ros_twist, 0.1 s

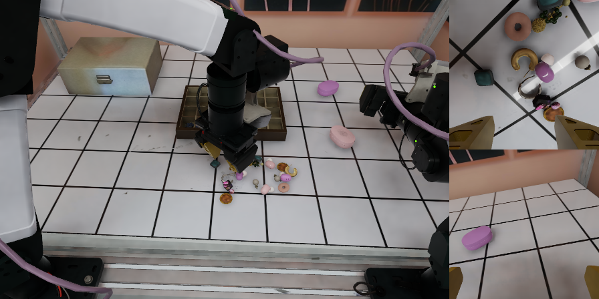R 362 -337 101, 97 -11 -22, -13 -98 -11, 93. L 212 17 61, 0 1 -100, -64 -77 -1, 40. Camera -151 4 468, 69 3 -72, 3 -100 -1

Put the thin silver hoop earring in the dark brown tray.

right_twist: {linear: {x: 0.000, y: 0.000, z: 0.000}, angular: {x: 0.00, y: 0.00, z: 0.00}}
right_gripper: {position: 0.093}
left_twist: {linear: {x: -0.003, y: -0.001, z: -0.001}, angular: {x: 0.00, y: -0.02, z: -0.02}}
left_gripper: {position: 0.041}
